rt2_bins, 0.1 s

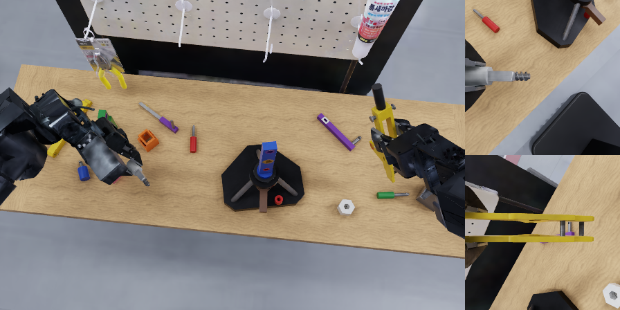R 524 -253 361, 65 31 -69, -56 81 -17, 29. L 441 237 262, -4 -40 -92, -74 63 -24, 20. Camera 136 -7 1164, 36 4 -93, 11 -99 0

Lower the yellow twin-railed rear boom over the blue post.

0 128 131 132 137 127 115 255 128 128 128 128 128 128 255
